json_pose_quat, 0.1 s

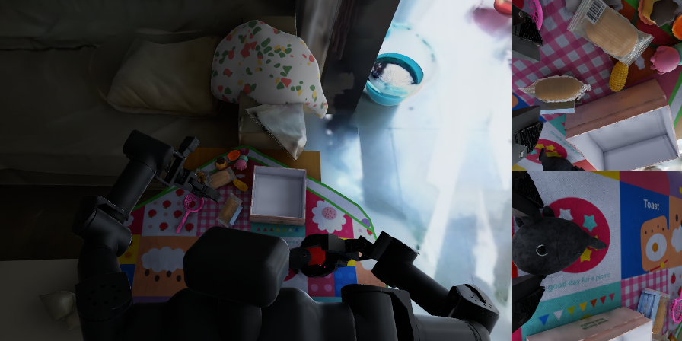R 261 -184 25, 4 71 -70, 100 -5 1, 62. L 447 118 86, -15 -59 -79, -42 -69 59, 53. Camera -39 -16 1307, 44 -1 -90, 1 -100 1
{"right": {"position": [0.261, -0.184, 0.025], "rotation": [0.264, -0.669, -0.635, -0.282], "gripper": 0.062}, "left": {"position": [0.447, 0.118, 0.086], "rotation": [0.322, 0.919, -0.227, -0.002], "gripper": 0.053}}

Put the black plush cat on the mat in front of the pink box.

{"right": {"position": [0.261, -0.184, 0.022], "rotation": [0.266, -0.669, -0.635, -0.280], "gripper": 0.082}, "left": {"position": [0.448, 0.116, 0.085], "rotation": [0.324, 0.921, -0.217, -0.004], "gripper": 0.052}}
